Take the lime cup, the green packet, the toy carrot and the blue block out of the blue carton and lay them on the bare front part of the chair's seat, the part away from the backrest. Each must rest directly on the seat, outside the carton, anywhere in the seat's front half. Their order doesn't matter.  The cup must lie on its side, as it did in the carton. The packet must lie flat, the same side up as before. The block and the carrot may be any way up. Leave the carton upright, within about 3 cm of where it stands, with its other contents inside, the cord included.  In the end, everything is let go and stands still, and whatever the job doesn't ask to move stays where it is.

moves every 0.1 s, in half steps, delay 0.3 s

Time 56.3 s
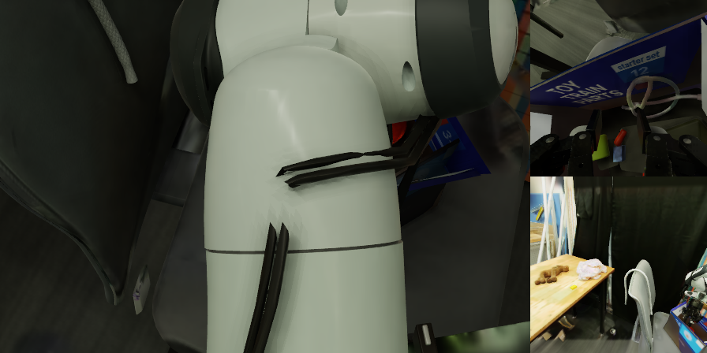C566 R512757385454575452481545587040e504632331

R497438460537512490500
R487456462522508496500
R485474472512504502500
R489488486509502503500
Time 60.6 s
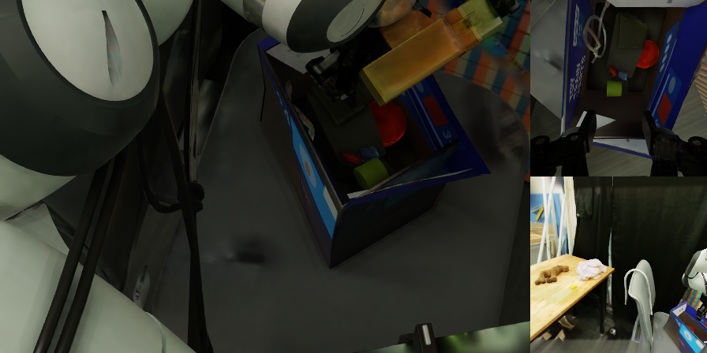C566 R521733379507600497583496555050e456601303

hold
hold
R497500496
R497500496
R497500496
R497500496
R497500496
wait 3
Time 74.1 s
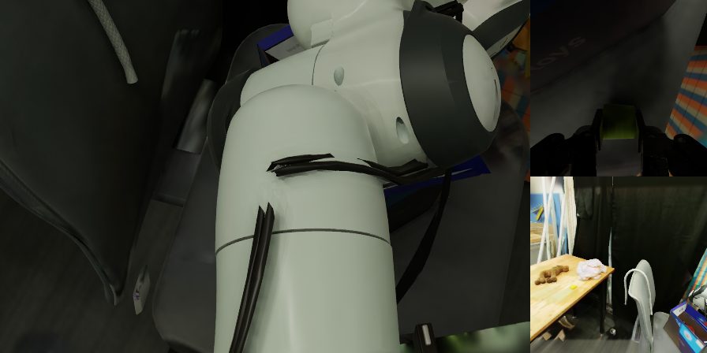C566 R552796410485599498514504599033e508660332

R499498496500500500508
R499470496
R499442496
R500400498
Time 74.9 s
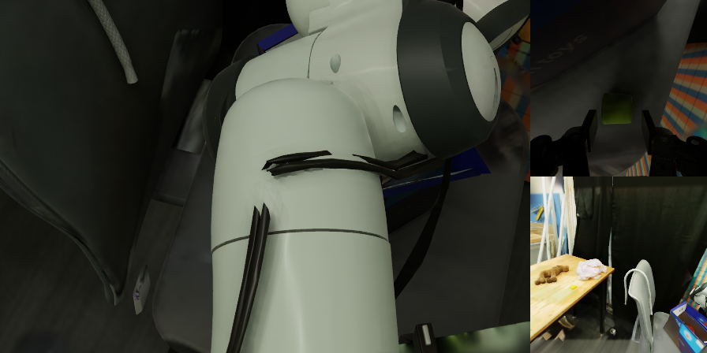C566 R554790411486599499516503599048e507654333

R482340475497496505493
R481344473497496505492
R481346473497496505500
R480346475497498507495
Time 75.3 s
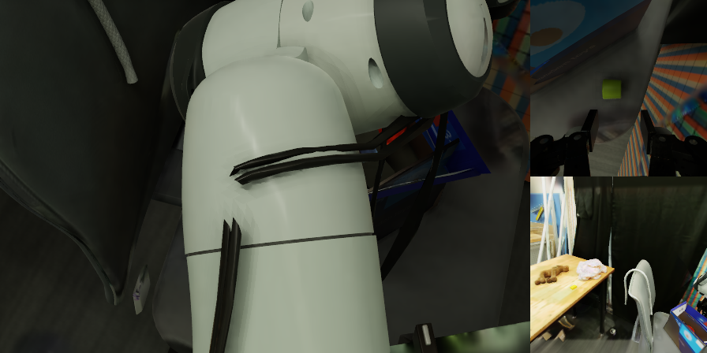C566 R555768413488599500516502599043e502638333

R480346477497498507500
R480390479497500507500
R481434481497500505500
R483472483
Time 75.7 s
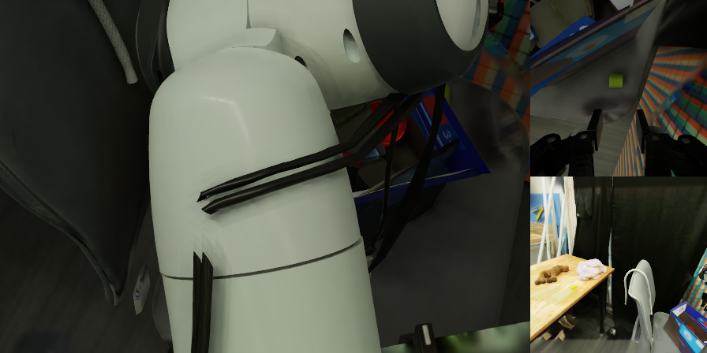C566 R554746412488599499514503599036e499623330

R485494484
R488498488
R490494491
R493492495
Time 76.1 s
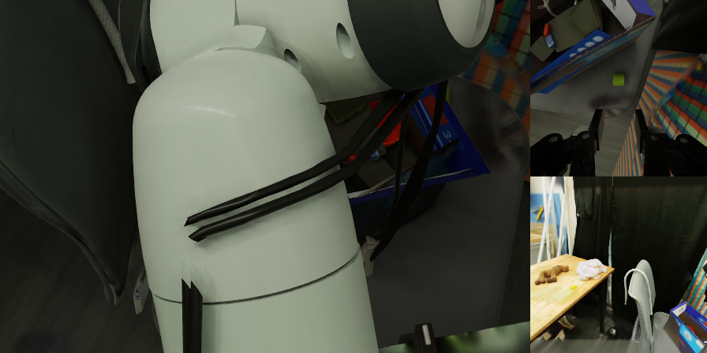C566 R554735411487599499514503599035e497615327

R496490499
R498492500
R498494500
hold
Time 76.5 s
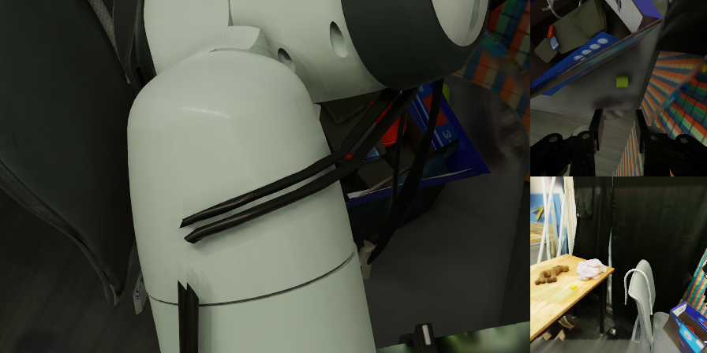C566 R552735410486599498514504599035e497615327

hold
hold
hold
hold
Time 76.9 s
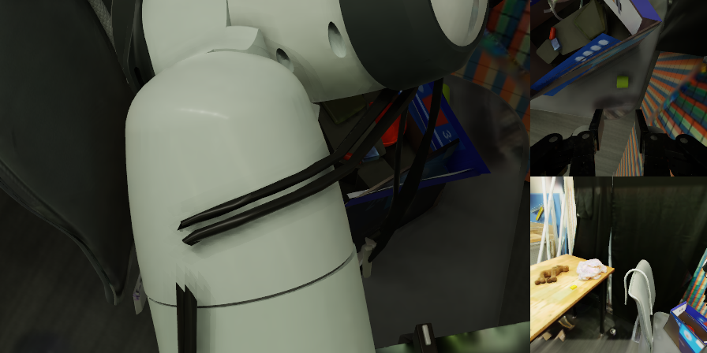C566 R552735410486599497514504599035e497615326

R491500497e493494497
R471496487501492494500e470480489
R442492467502484488500e439460474
R411488444503472481500e407438455
R391488417504464477500e385420432
R380488391504458477500e382408413
R385490369505454479500e394406400
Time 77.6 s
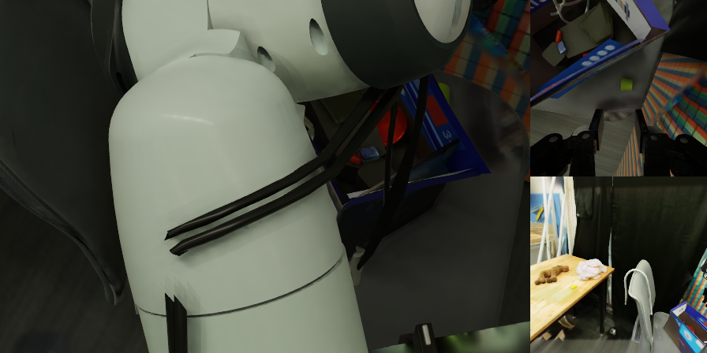C566 R548734408488599496511505599035e492612324

R401492361505456481500e416408397
R425492371504462485500e444420406
R457490400505470491500e472438428
R484486444505482495500e494458454
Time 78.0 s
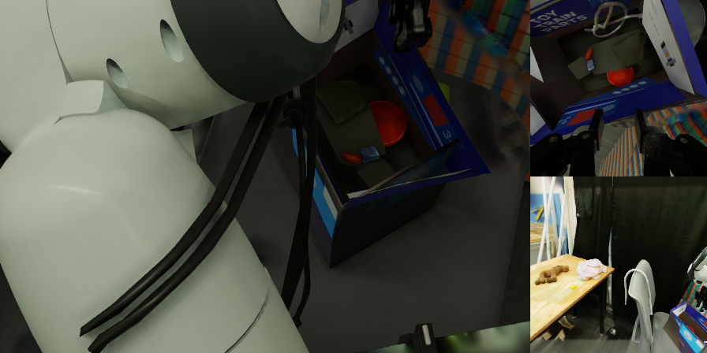C566 R529734394501600494492506599035e475602315

R507484479506488499500
R516482501506494499500
R518484513508494499500
R515486518508496499500
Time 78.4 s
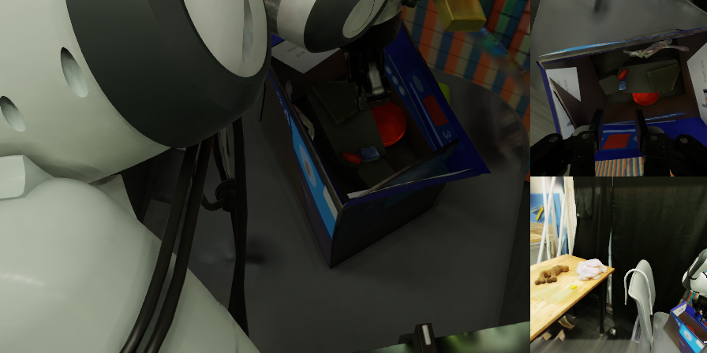C566 R519735379506600493480508598035e467595305

R513488518508496499500
R511490514506496499500
R508494511
R505498505
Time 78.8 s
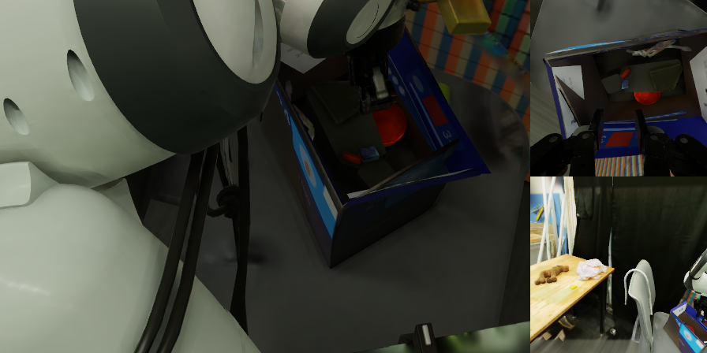C566 R520734377506600494478507597035e468593304

R503500504
hold
hold
hold
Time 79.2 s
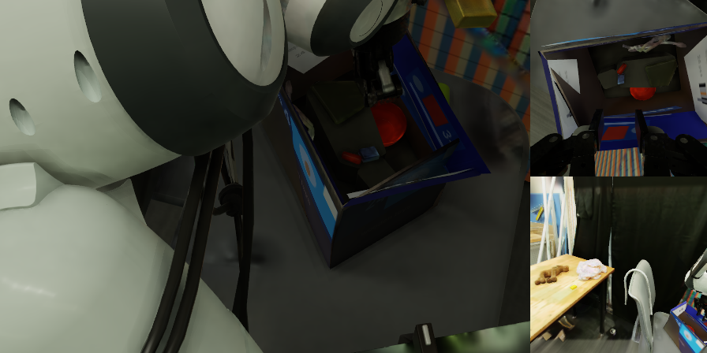C566 R521733379507600497476505597035e469593303

hold
hold
hold
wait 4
R505530505501502504500
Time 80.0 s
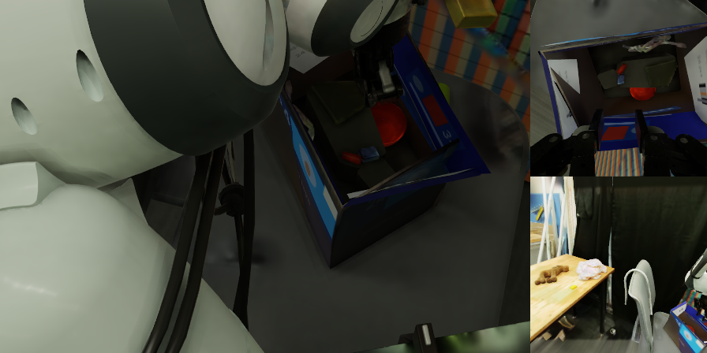C566 R521733379507600497476505597035e469593304

R508560509503500506500
R510574510503500508500
R516590511503500508500
R521600515503500506500
R519600515503498504500
R520606511e531568564
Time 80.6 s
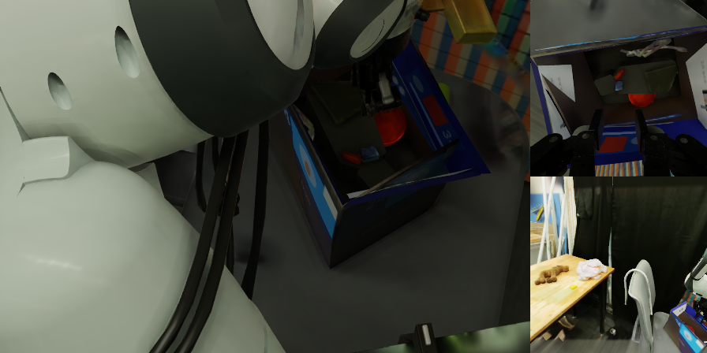C566 R521739379502600498476502597035e472595307

R519610507e535572563
R517604503
R516598501
R514588502
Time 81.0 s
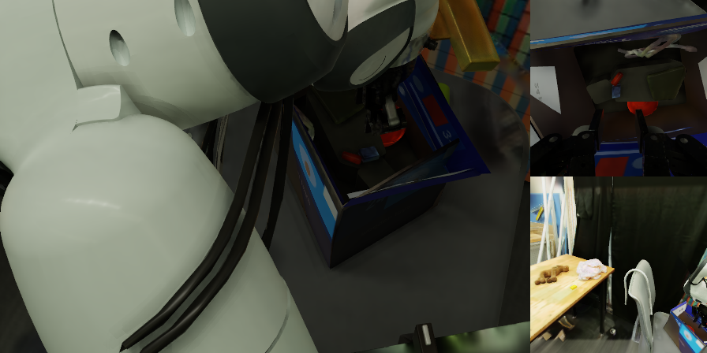C566 R522749379499600500476500597035e476600314

R512578500e529556538
R510570500e532548533
R510558498
R511550496
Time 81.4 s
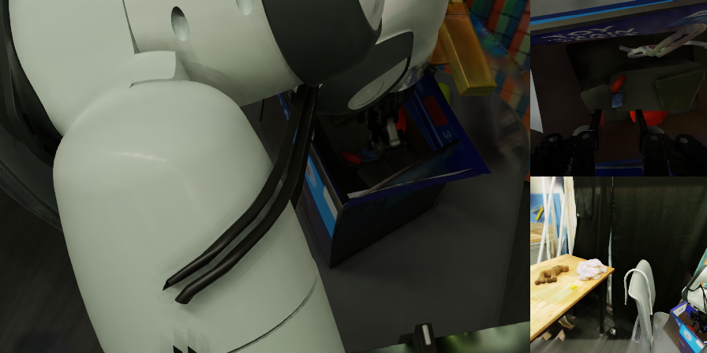C566 R524762379499600500476500597035e481607320

R509544494
R507544493e528528520
R505546493e532528519
R507546491
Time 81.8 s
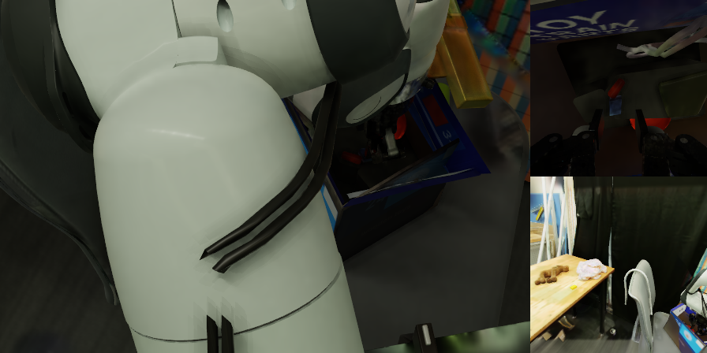C566 R524768380499600501477498597035e486611323

R508544488
R506538489494502499500
R504534489493502497500e508524513
R504532489493502497500e506522511
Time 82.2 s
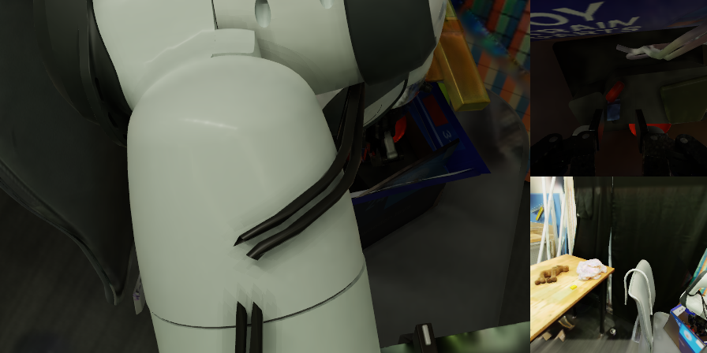C566 R524771380499600502475498597035e490612324

R504530489495502497500
R506528487
R506528487
R504524487
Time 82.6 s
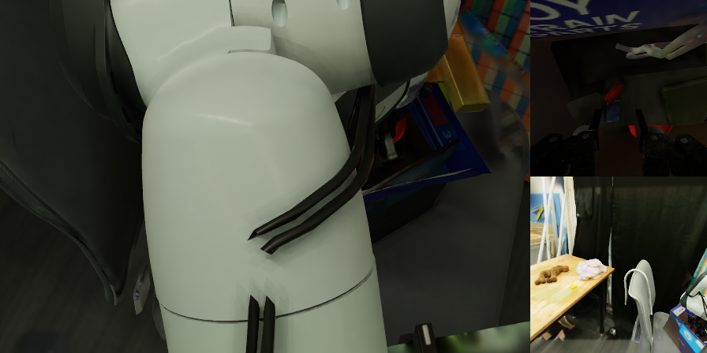C566 R524772380499600502475498597035e491613325

R503518493
R502510498
hold
hold
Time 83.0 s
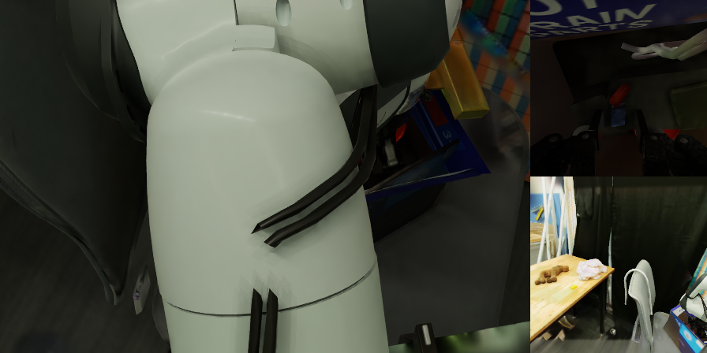C566 R525774379500600500476500597035e492614326

R498496502
R500496500
R500496498
R500496498
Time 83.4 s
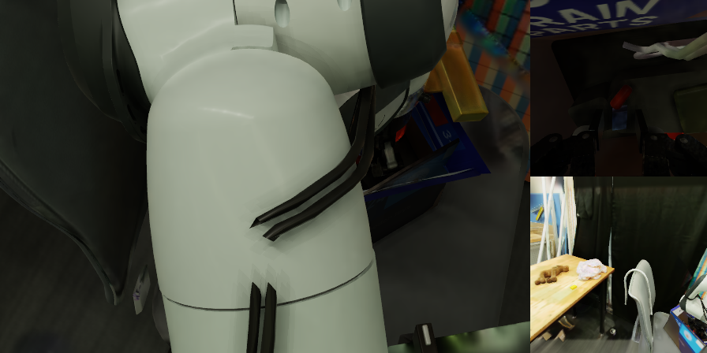C566 R525776379500600500476500597035e492616326

R500496498
R500496498
R500496498
R500496498
R500496498498500500466
R500496498498500500466
R500496498500500502468e510494498
R499496496500500502479e510494498
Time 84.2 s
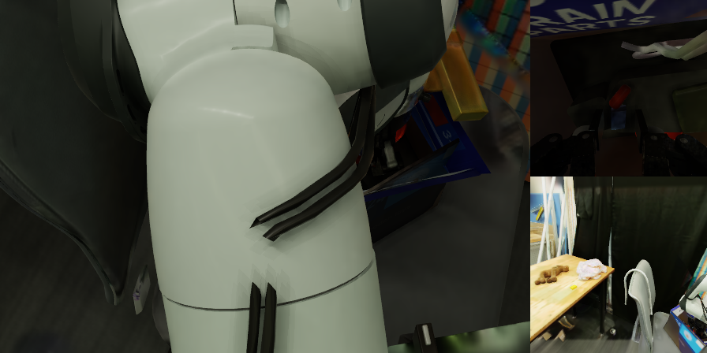C566 R525776379500600500476500597034e492616326

R497496496500500502487
R497496496500500502487
R497496496500500502487
R497498496
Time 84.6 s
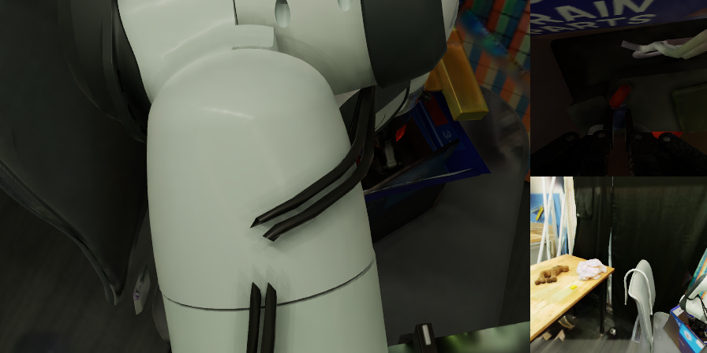C566 R525776379501600500476500597013e492616326

R497498496
R497500496
hold
hold
hold
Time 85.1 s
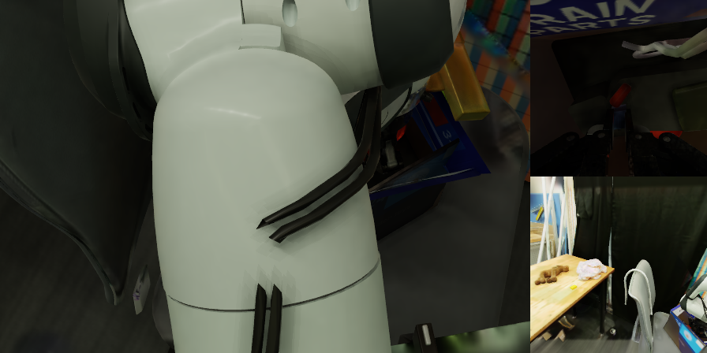C566 R525775379500600500476500597013e493615326

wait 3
R503464504
R503430508
R496386511
R485356509
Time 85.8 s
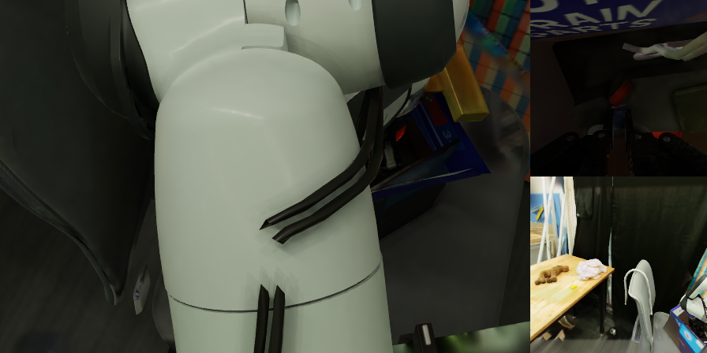C566 R525775379499600500476500597013e493614326

R480338501496514503490
R481334495495524505490
R505346495495536507490
R530362499495546509490
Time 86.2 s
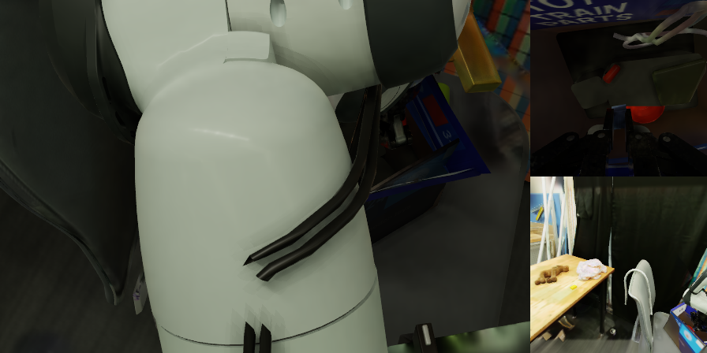C566 R526761382501600502475499597013e491605321

R556404509495548509490
R572442516497546507490
R573470524497540505490
R577490536497536505490
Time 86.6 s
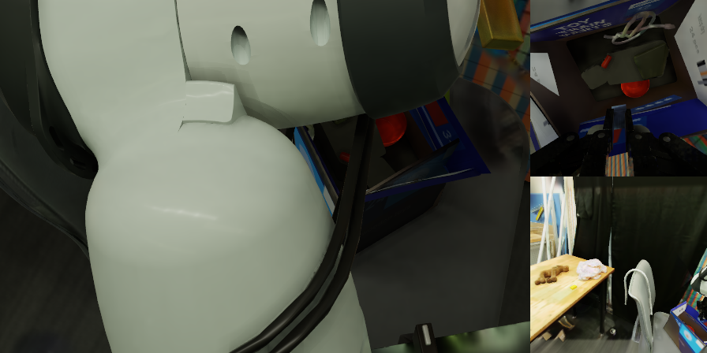C566 R529739384499600502491498600013e489592311

R581498545497534505490
R588506552497534505490
R565510548497526505490
R564520552497528505490
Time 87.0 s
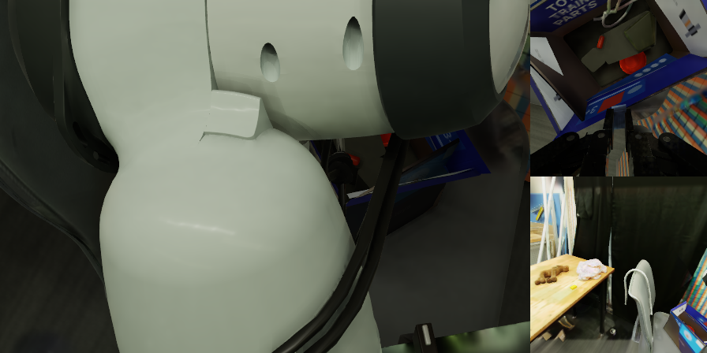C566 R540732385497600502511498599013e493590309

R564526556499532504490
R569530557499534504490
R564552554499528504490
R555572551499520504490
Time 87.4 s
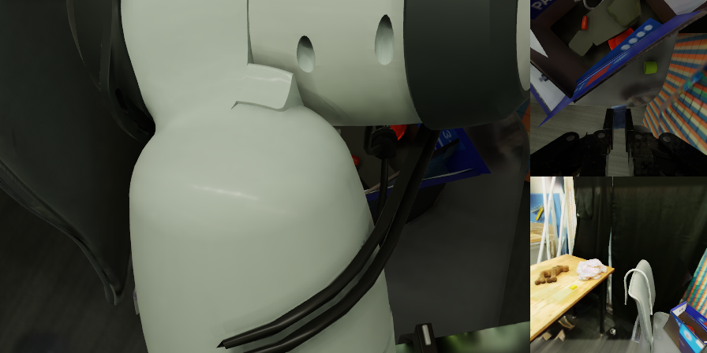C566 R552732388495600502525500597013e498594313

R545588551499514504490
R528602548501508504490
R518610544501504504490
R511614541
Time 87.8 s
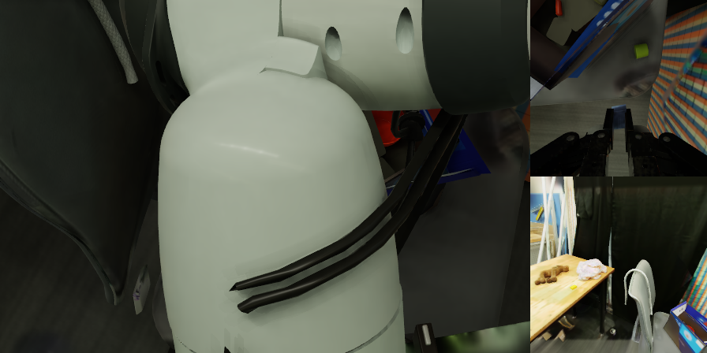C566 R563737391495600502537500593013e502601319

R507588541
R509588541
R509590541
R511602541
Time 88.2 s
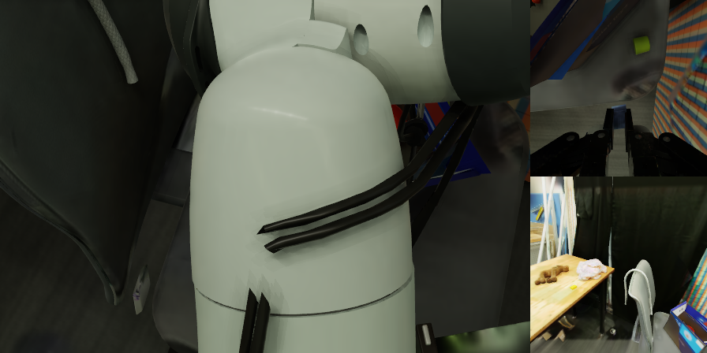C566 R566751392494600500540502592013e506612324

R510584537
R512592534
R510596535
R510606537
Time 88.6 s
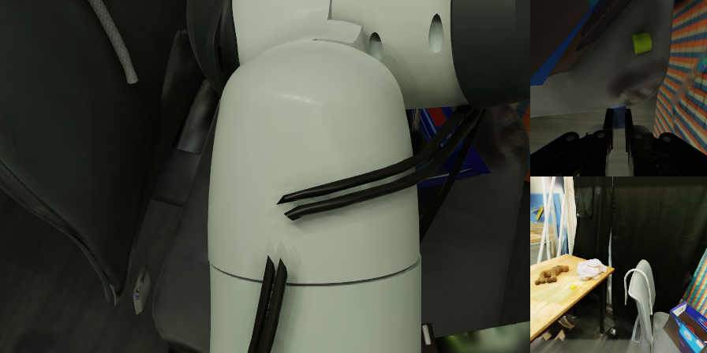C566 R567762393493600500540503591013e509620328

R508588535
R503594532
R497592531506498501490
R493590532506498501490
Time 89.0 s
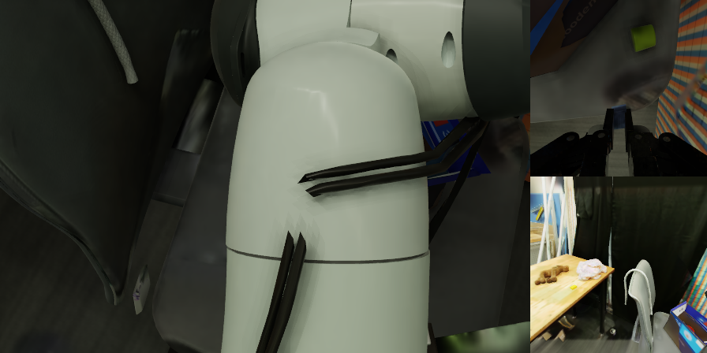C566 R568773394493600500540503591013e511629330

R493584530506498501490
R494570527
R496560527
R496552527
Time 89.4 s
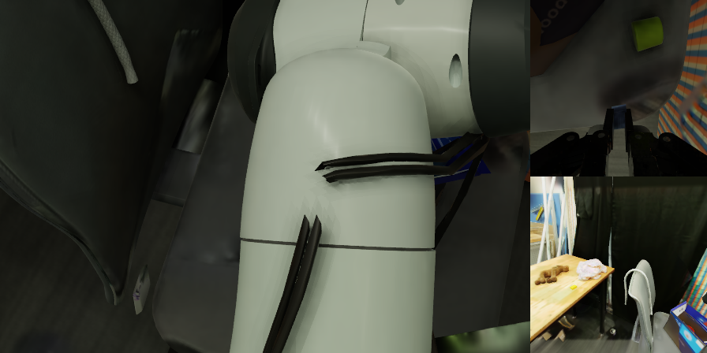C566 R568784394493600500540503591013e514638332

R496548527
R494546525
R494544525
R494542523
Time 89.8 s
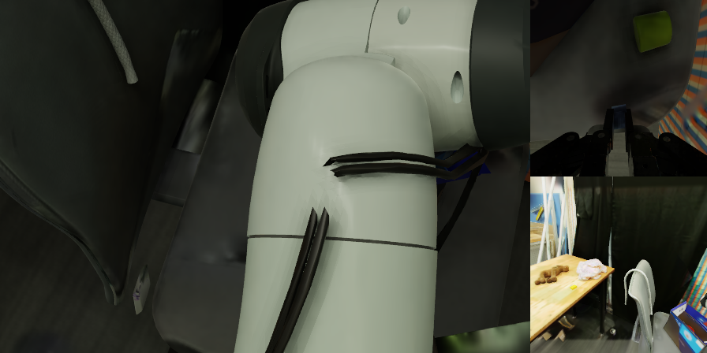C566 R568790394494600500540503592013e515644332

R494542523
R493540521
R493534521
R493528521
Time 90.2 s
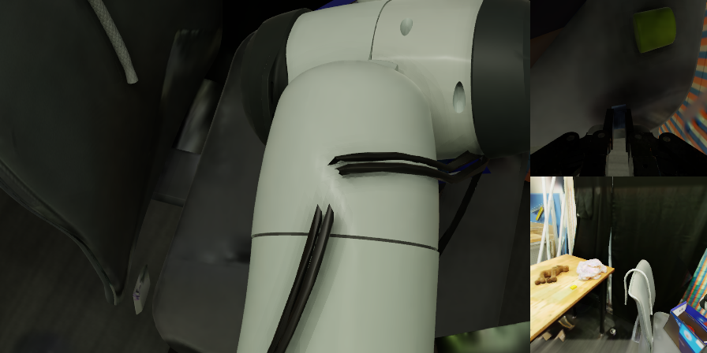C566 R569793395494600500540503592013e515647332

R492524522
R492522522
R493518517
R496514513
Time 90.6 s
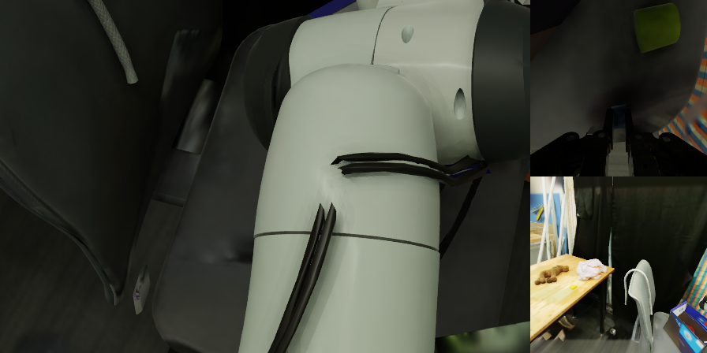C566 R569796395493600500540502592013e516649332

R499508506
hold
hold
R502494498
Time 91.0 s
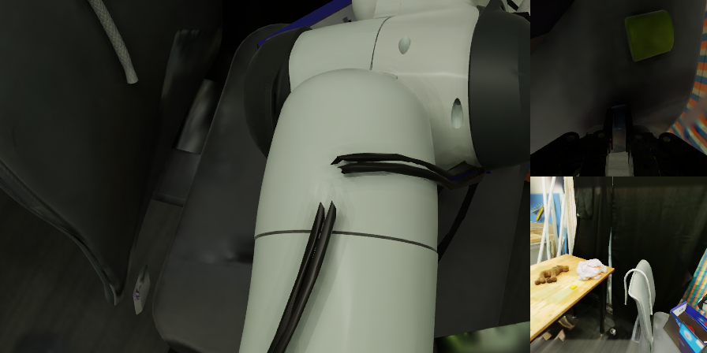C566 R567798397493600502540501591013e516652332

R502494498
R501494496
R501496496
R499496496
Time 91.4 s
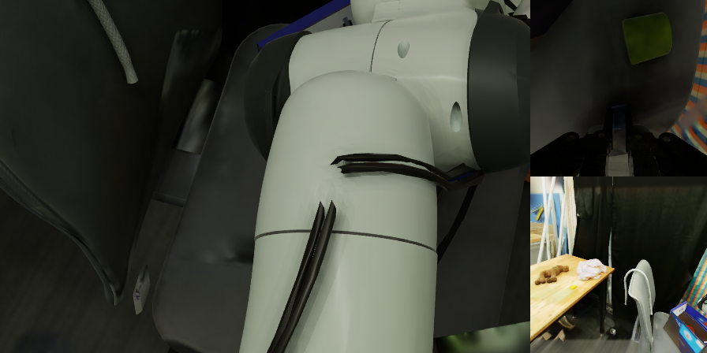C566 R567799398493600503540500592013e516653332

R497496496
R497496496
R497496496
R497496496498500500516
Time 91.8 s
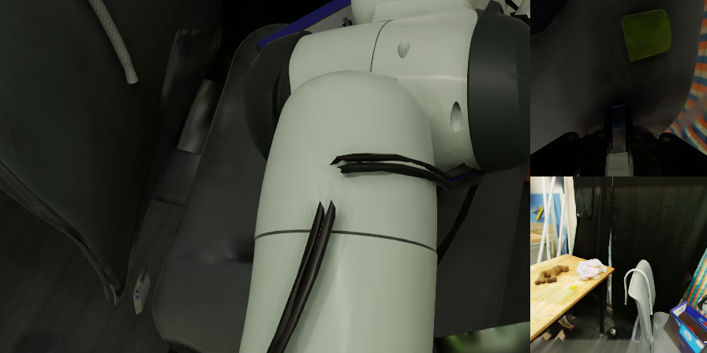C566 R568798398493600503540500592013e516653332

R497496496498500500516
R497496496498500500516
R497498494498502500506
R497468494
R497438496
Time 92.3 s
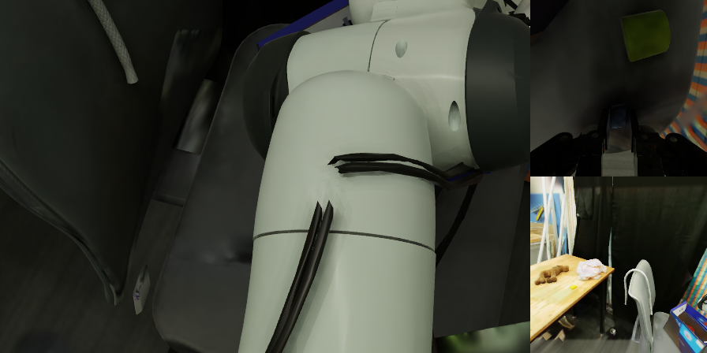C566 R568798398494600503539500592022e515653332

R493396497
R485364494
R476344488
R468336481
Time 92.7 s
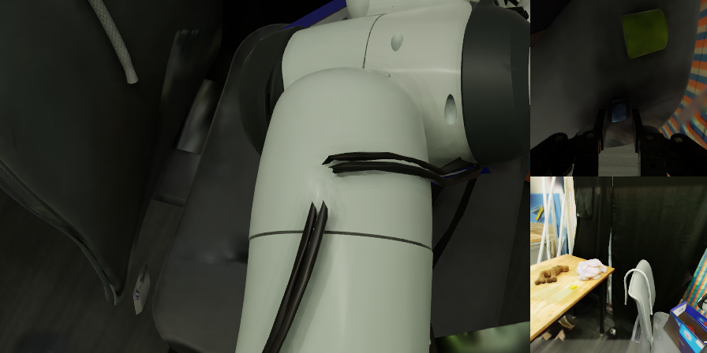C566 R569796398494600502539500592029e515651332

R463336474497500505500
R462340470497498505500
R464342466495498505500
R466344465494498503500
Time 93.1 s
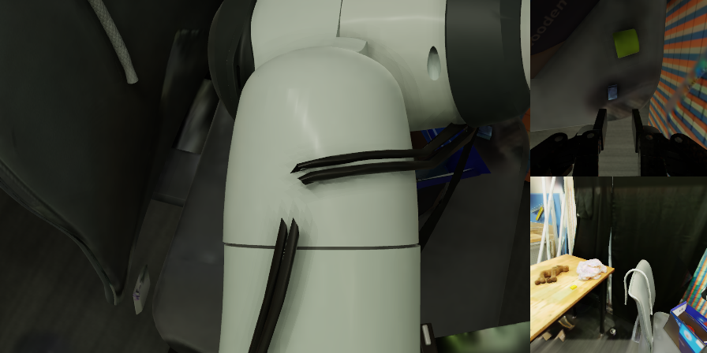C566 R568774400495600504541498591029e510633331

R468344467494498503500
R468344469
R473390474
R482434479
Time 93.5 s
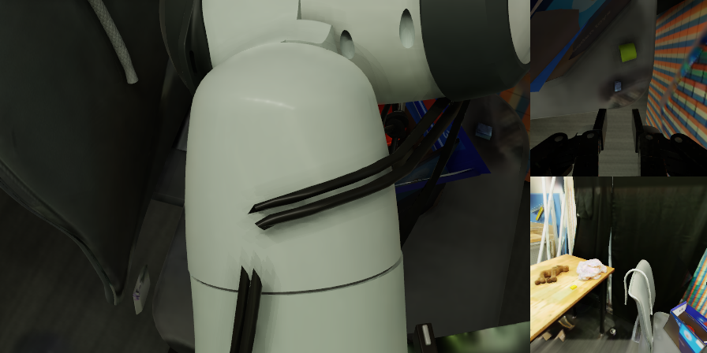C566 R564751399494600504540498592029e504615326

R491474481
R499496484494500499500
R502500489493500497500
R503498495495500497500
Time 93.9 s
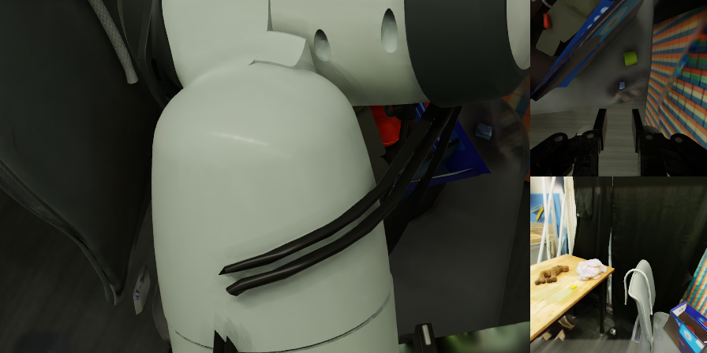C566 R561735397492600505539499592029e501603320

R502494502
R501494504
R501494504
R501496506
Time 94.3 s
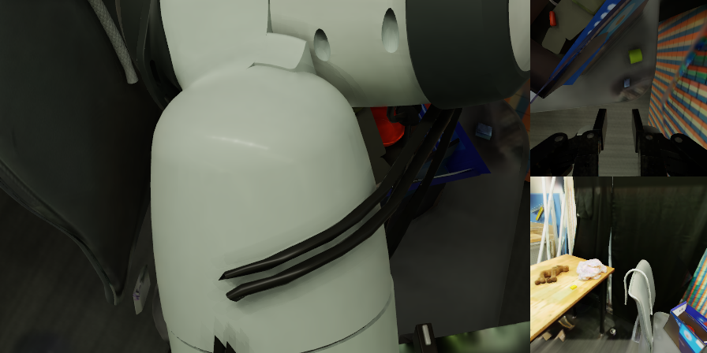C566 R561735395493600503540500592029e501602319

R501496504
R501498504
hold
hold
